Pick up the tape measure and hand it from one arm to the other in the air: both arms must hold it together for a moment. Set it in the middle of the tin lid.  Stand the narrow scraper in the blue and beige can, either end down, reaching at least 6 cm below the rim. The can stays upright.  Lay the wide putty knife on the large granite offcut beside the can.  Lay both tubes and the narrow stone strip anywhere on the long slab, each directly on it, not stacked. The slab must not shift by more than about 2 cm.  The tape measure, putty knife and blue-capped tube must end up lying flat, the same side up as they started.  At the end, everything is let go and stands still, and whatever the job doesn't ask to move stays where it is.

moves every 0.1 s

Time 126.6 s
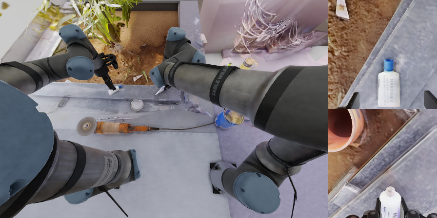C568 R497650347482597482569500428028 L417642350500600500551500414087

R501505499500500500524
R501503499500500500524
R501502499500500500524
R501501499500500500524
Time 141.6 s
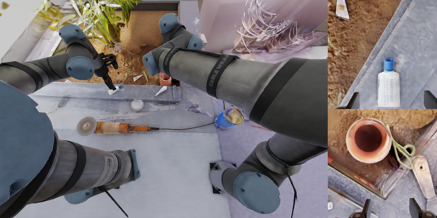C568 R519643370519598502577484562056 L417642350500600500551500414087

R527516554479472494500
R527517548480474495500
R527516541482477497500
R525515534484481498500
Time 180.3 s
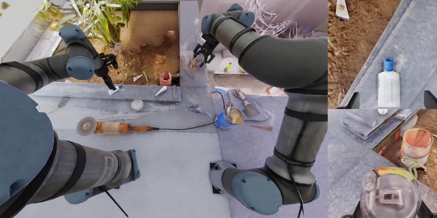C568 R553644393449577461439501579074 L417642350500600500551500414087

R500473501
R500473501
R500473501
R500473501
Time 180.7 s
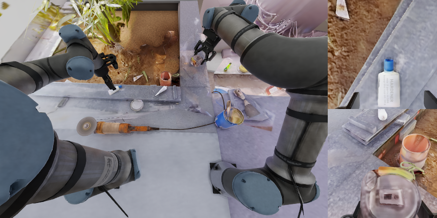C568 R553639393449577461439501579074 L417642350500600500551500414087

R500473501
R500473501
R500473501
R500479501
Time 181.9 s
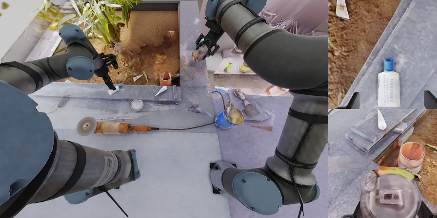C568 R553630394449577461439500579074 L417642350500600500551500414087

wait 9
R495502498
R481504495
R460507490
R435508481501500498490
R412510470
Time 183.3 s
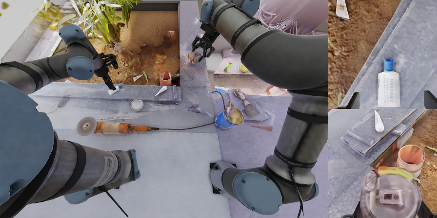C568 R545632391450577461439501579074 L417642350500600500551500414087

R392513455502501498490
R378515438
R404512447
R401512433
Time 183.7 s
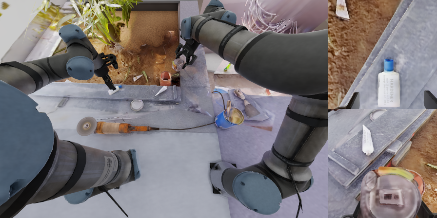C568 R519636380451578462440501580074 L417642350500600500551500414087

R401512419
R422509433
R420509418
R423509407
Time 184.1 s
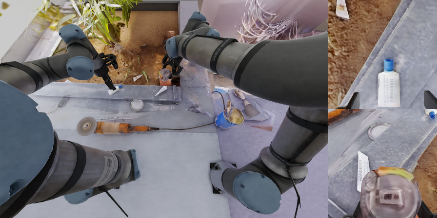C568 R498639362451579462440501580074 L417642350500600500551500414087

R425509394500500502490
R443506414
R451505413
R461504418499500502490
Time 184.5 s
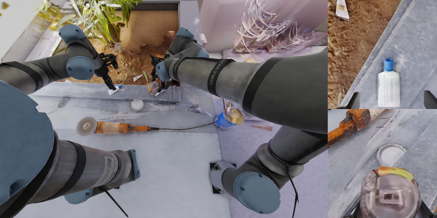C568 R482642340450578462440500580074 L417642350500600500551500414087

R468503424
R476502439
R485501458
R491499476
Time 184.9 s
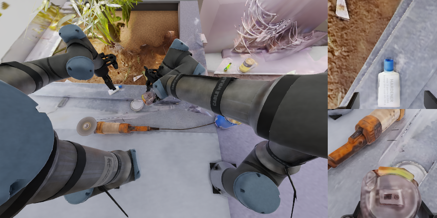C568 R476643324450577461440500580074 L417642350500600500551500414087

R495498488
R497498494
R498498498
R499498499
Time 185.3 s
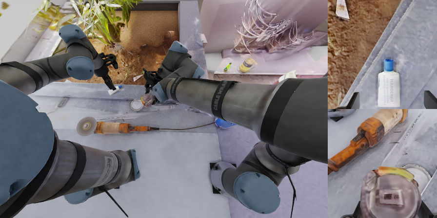C568 R475643322449577461440500580074 L417642350500600500551500414087

R500498500
hold
hold
hold
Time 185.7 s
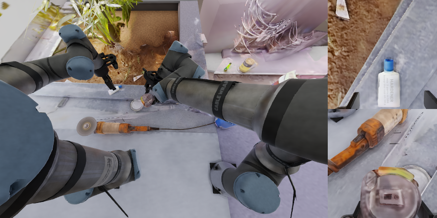C568 R475642322449577462440500580074 L417642350500600500551500414087

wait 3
L506498496501500498500
L521492486504498494500
L544483471509497487500
L568475454514495481500
L590469440518493474500
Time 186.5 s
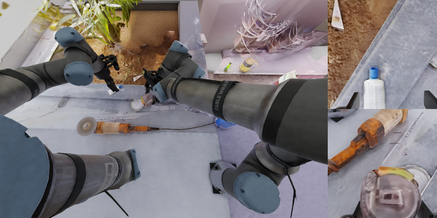C568 R475642322449577462440500580074 L427639344509599506552501415087

L605468429521493470500
L584476443517495475500
L586479442517495475500
L582483444516496475500
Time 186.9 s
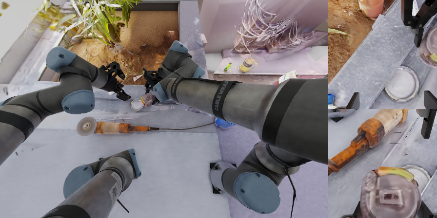C568 R475642322449577462440500580074 L449632329530593522557501418087

L577486447515497476500
L563490456512498480500
L543494470508499487500
L525497482505499492500
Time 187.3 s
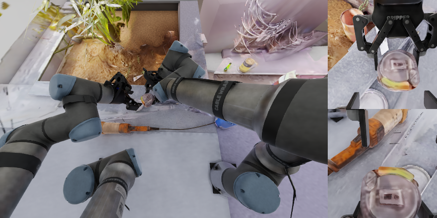C568 R475642322449577462440500580074 L465629318544584532559500419087

L513499491503500496500
L506499496
L503500498
hold
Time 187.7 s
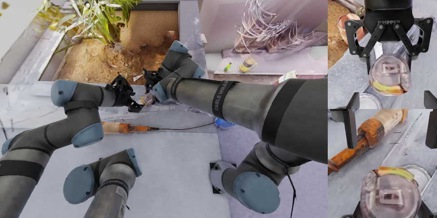C568 R475642322449577462440500580074 L467629316546582534559500419087

hold
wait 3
L503503503
L506507504
L506507504
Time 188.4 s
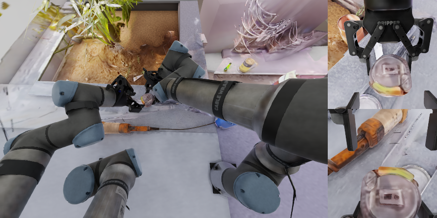C568 R475642322449577462440500580074 L468629317546582534559501419087

L508510504
L508511504500499500500
L508511504
L508511505
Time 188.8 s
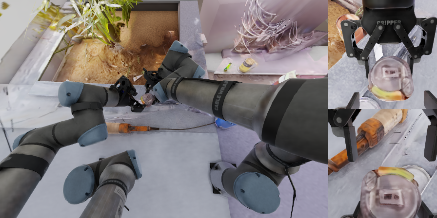C568 R475642322449577462440500580074 L469632318546582534559501419087

L507511504
L507511504
L506510504
L506509503
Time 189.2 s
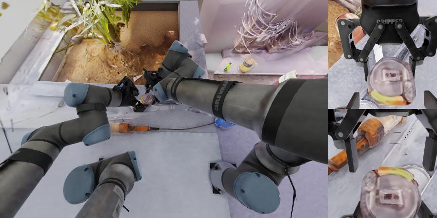C568 R475642322449577462440500580074 L471634319546582535559501419087

L505508503
L505508503
L504507502
L504507502
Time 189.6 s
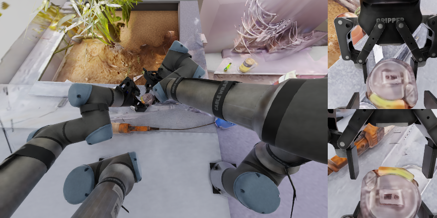C568 R475642322449577462440500580074 L472636320546582535559501419087

L504506502
L503505502
L503505501
L503504501
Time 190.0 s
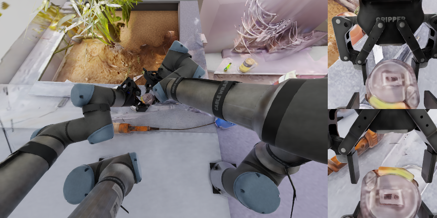C568 R475642322449577462440500580074 L473637320546582535559501419087

L503504501
L503504501
L502504501
L502504501
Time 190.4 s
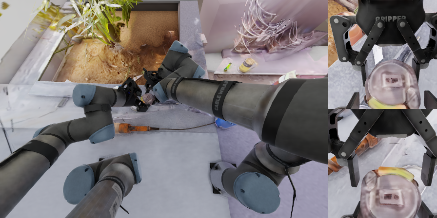C568 R475642322449577462440500580074 L473638321546582535559501419087

L502504501
L502504501
L503504501
L503504501
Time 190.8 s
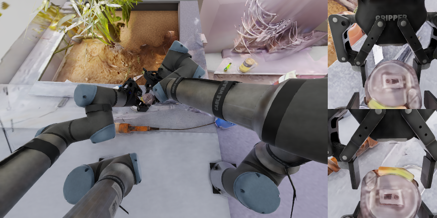C568 R475642322449577462440500580074 L474639321546582535559501419087

L503504501
L502503501
L502503500500500500460
L501502500500500500460
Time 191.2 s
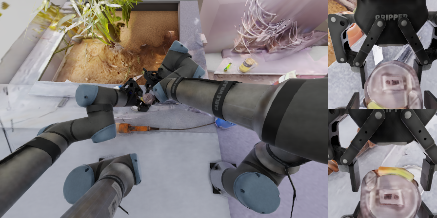C568 R475642322449577462440500580074 L474639321546582535559501419087

L501501500500500500460
hold
L500500499500500500460
L500500499500500500460
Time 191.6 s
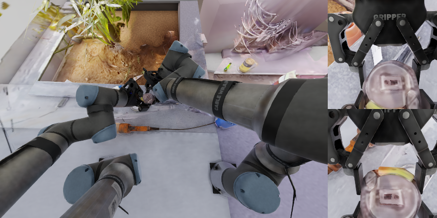C568 R475643322449577462440500580074 L474640321546581535559501419074

L500500499500500500460
hold
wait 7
R499500500499500501514
R500499500499500501514
